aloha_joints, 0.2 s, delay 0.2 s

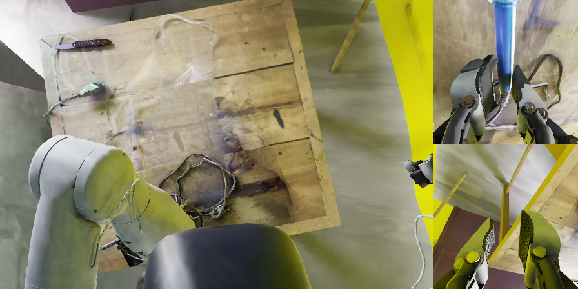R joints 77 -80 -121 -120 -148 31 -16, 280 -420 229, 0 0 -100, -52 85 0, 24. L joints -28 -102 61 -123 137 -38 7, 228 108 31, 21 9 -97, 89 40 23, 13. Camera 190 -3 1235, 16 -1 -99, -6 -100 0
[-0.485, -1.775, 1.069, -2.147, 2.390, -0.668, 0.117, 0.11, 1.351, -1.402, -2.118, -2.096, -2.579, 0.547, -0.276, 0.20]

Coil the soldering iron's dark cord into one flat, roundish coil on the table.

[-0.390, -1.823, 1.056, -2.131, 2.360, -0.874, 0.079, 0.00, 1.351, -1.402, -2.118, -2.096, -2.579, 0.547, -0.276, 0.21]
